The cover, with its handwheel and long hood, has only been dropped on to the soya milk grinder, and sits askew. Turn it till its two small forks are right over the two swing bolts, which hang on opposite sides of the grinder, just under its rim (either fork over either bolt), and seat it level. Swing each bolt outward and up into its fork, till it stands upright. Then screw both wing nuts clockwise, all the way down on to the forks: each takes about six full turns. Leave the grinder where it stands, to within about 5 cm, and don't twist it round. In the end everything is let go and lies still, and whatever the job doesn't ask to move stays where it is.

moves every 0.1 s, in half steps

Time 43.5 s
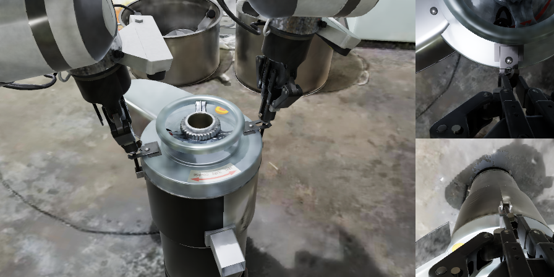C540 R524618400486599495532499405013e565461346 L464618380513599506531502405013e439458326

R485496494505498491490 L505500503493498508490
R483498493506498489490 L505502503493498508490
R483498493504498489490 L505502503492498510490
R481498494505498487490 L505502503492498511490
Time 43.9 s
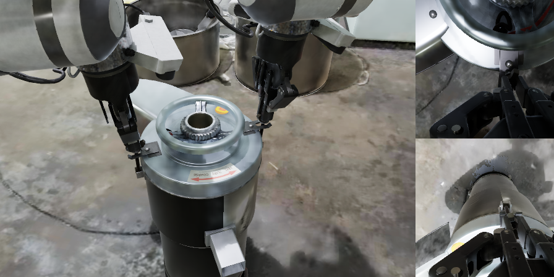C540 R523618400491600497532500405013e561461345 L465618381508600505531502405013e444458324

R481498494505498487490 L505502503492496511490
R479500493506498485490 L507504504491496513490
R479500493506498485490 L511504504492498514490
R481500492504498489490 L511504504492498510490
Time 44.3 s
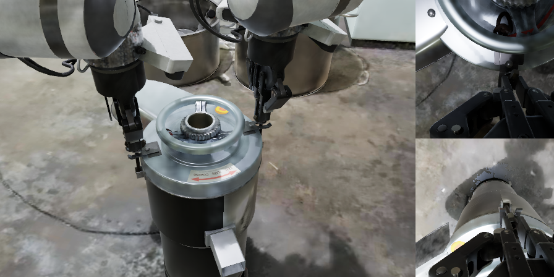C540 R522618400498600499532500405013e555460343 L466617381502600502532501405013e449458321

R485500494501498494490 L511504504494498506490
R489500496 L510506503
R489500496 L510506503
R489500496 L510506503
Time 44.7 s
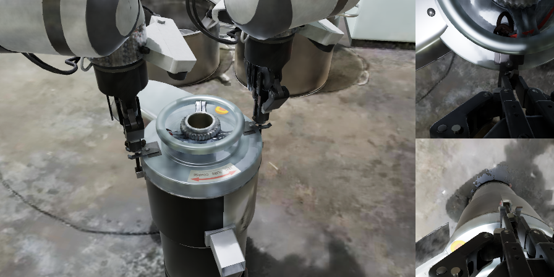C540 R522618400499600500532500405013e553460342 L466617381500600501532501405013e451458320

R489500496 L510506503
R489500496 L510506503
R489500496 L510506503
R489500496498526499490 L509504505497526501490
R490500497498552499490 L509504505497554501490
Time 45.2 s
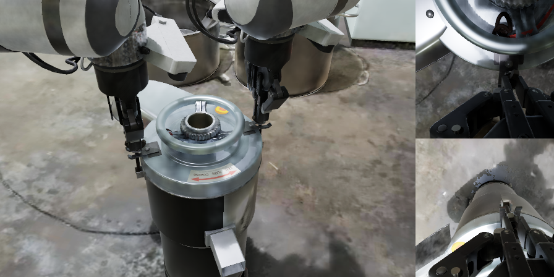C540 R521618400499600500526500403013e553460342 L466617381499600501527501404013e450458320

R490498497498592499490 L507504504497596501490
R490498497500620500490 L507504504496624498490
R492498498500638500490 L506502501496642498490
R492498498500646500490 L506502501496648498490
